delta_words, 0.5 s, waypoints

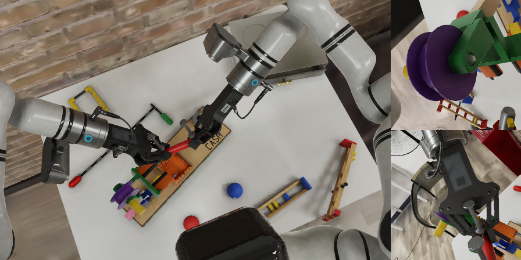R -2 725 186, -58 55 -60, -7 70 71, 16. L -63 737 165, 77 63 -9, -22 39 89, 15. Camera 990, 0 96 27, 100 0 0

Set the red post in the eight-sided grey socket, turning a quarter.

R right 1 down 1 tipaway 0 close 16 L tipaway 0 open 15
